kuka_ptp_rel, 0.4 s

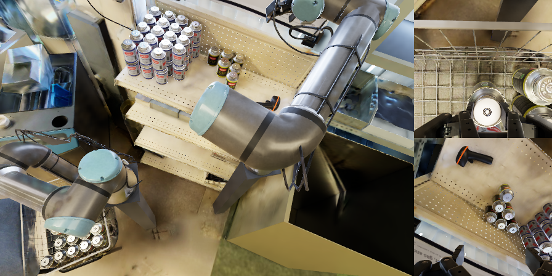R joints 44 -127 111 -96 -69 -41, 378 -372 425, 49 0 -87, 2 100 1, 88. L joints 147 19 103 -212 -90 -43, 47 621 -565, 0 0 -100, -98 -18 0, 44. Camera -298 107 876, 45 -20 -87, -22 -97 11

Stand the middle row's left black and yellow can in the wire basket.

R: GRIP(87.6)
L: PTP_REL {A1 -0.05, A2 -0.09, A3 0.03, A4 0.06, A5 0.00, A6 -0.02}
L: GRIP(19.6)
